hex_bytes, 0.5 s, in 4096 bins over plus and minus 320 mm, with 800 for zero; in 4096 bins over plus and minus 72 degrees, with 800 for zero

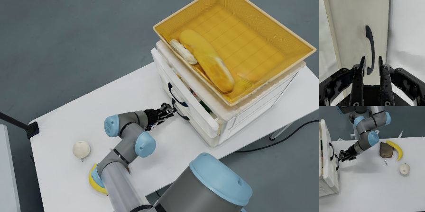R -85 935 378, 64 65 41, -54 76 -35, 28. Camera 1053, -14 91 40, 99 15 0

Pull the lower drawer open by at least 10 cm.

8027FD88A800800800AE1
